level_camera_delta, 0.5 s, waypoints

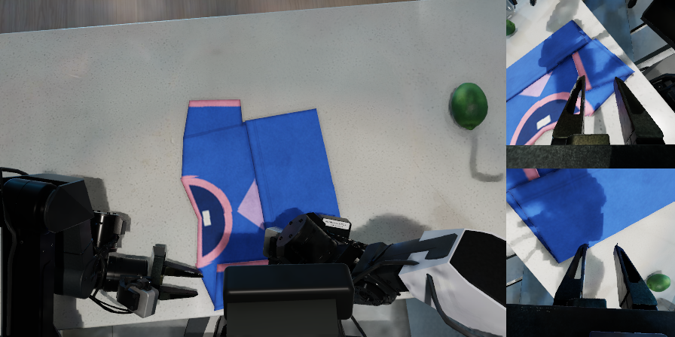R 110 899 113, -7 90 43, 19 -41 89, 29. L -99 957 40, 95 30 -9, -22 42 -88, 29. Camera 1014, 0 97 25, 100 0 0

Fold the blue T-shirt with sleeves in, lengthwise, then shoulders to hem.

R454521558474560522501 L500500500500500500501
